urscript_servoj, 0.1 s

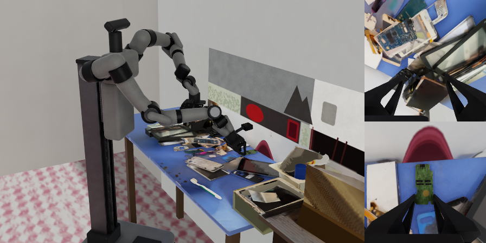R joints -17 -18 -23 -70 -24 57 -26, 572 114 16, 41 39 -83, 69 -72 0, 41. L joints -53 74 -74 -141 -8 58 -57, 303 200 120, 0 2 -100, -100 -4 -1, 89. Camera 948 -1636 814, -34 88 -34, 93 36 0
servoj([-0.2905, -0.3205, -0.4093, -1.2174, -0.4120, 0.9993, -0.4536]) # right
rq_move(140) # right
servoj([-0.9332, 1.2928, -1.2995, -2.4580, -0.1324, 1.0145, -0.9998]) # left
rq_move(2) # left

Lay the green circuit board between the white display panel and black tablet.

servoj([-0.2859, -0.3187, -0.4136, -1.2178, -0.4143, 0.9939, -0.4503]) # right
rq_move(165) # right
